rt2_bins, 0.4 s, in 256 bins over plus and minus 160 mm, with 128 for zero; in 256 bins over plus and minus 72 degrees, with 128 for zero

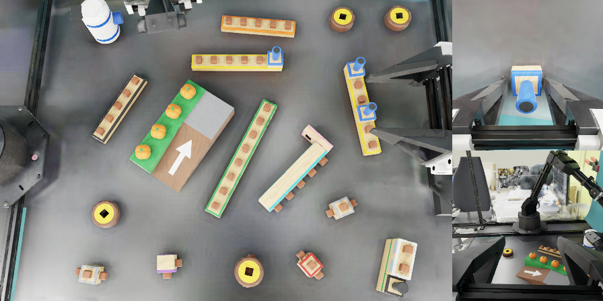R 6 -185 333, 2 99 11, 100 -1 -4, 61. L 328 148 17, 1 0 -100, -18 98 0, 41. Camera -167 -22 774, 25 5 -97, 3 -100 -4

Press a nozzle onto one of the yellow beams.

0 128 128 128 128 128 128 0 128 128 128 128 128 128 255
